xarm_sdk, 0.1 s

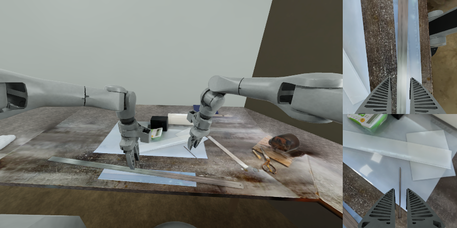R 384 -89 56, 23 14 -96, 54 -84 0, 30. L 265 212 56, 0 0 -100, -99 15 0, 48. Base. Camera -233 26 584, 89 1 -46, 1 -100 0
right.set_servo_cartesian([384.3, -88.7, 56.5, 180.0, -15.5, 32.5])
right.set_gripper_position(209)
left.set_servo_cartesian([264.5, 211.8, 55.7, -179.9, -0.1, -98.8])
left.set_gripper_position(342)
base.move(0.0, 0.0, 0.0)

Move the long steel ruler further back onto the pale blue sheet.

right.set_servo_cartesian([379.5, -91.7, 41.1, 180.0, -14.7, 32.5])
right.set_gripper_position(214)
left.set_servo_cartesian([258.2, 214.4, 42.2, -180.7, -0.1, -98.7])
left.set_gripper_position(350)
base.move(-0.1, 0.0, 0.0)
